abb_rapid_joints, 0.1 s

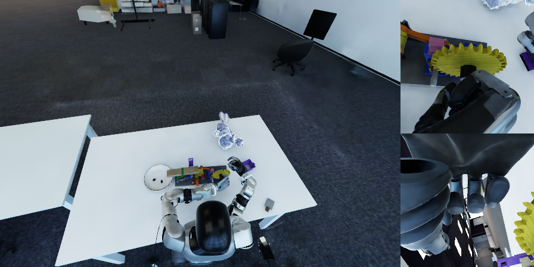R joints -36 -4 -41 -6 -7 46 60, 363 -141 206, 8 86 50, -100 6 7, 17, tips 7 -81 133, 6 -111 131, 13 -77 86, 27 -80 86, 39 -82 70. L joints -65 21 -77 -3 79 9 -22, 320 -111 83, 68 -9 -73, 8 -98 20, 32, tips 7 71 135, 3 116 134, 10 78 86, 25 81 82, 38 84 71. Camera -129 50 1011, 66 -4 -75, -4 -100 2
T_ROB_R: MoveAbsJ [-36.0,-3.7,-40.8,-5.8,-6.6,45.7,59.5], vmax, fine, tool0;
T_ROB_R: g_MoveTo 17.3;
T_ROB_R: Set_thumb [7.1,-81.2,133.2];
T_ROB_R: Set_index [6.5,-111.1,131.5];
T_ROB_R: Set_middle [13.0,-76.6,86.4];
T_ROB_R: Set_ring [27.5,-79.5,86.2];
T_ROB_R: Set_little [39.4,-82.3,70.1];
T_ROB_L: MoveAbsJ [-65.0,21.2,-77.3,-2.5,79.4,8.8,-21.7], vmax, fine, tool0;
T_ROB_L: g_MoveTo 31.7;
T_ROB_L: Set_thumb [7.3,70.6,135.0];
T_ROB_L: Set_index [3.4,115.6,133.7];
T_ROB_L: Set_middle [10.3,78.0,85.5];
T_ROB_L: Set_ring [24.6,80.7,81.6];
T_ROB_L: Set_little [38.2,84.0,70.9];

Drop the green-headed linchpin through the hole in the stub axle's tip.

T_ROB_R: g_MoveTo 19.7;
T_ROB_R: Set_thumb [7.3,-81.7,132.9];
T_ROB_R: Set_index [6.5,-110.5,131.3];
T_ROB_R: Set_middle [12.9,-76.6,86.3];
T_ROB_R: Set_ring [27.5,-79.5,86.3];
T_ROB_L: MoveAbsJ [-63.6,24.2,-74.6,-11.1,78.0,11.4,-26.6], vmax, fine, tool0;
T_ROB_L: g_MoveTo 36.3;
T_ROB_L: Set_thumb [7.5,71.3,134.8];
T_ROB_L: Set_index [3.6,114.7,133.5];
T_ROB_L: Set_middle [10.2,78.0,85.4];
T_ROB_L: Set_little [38.2,84.0,70.8];
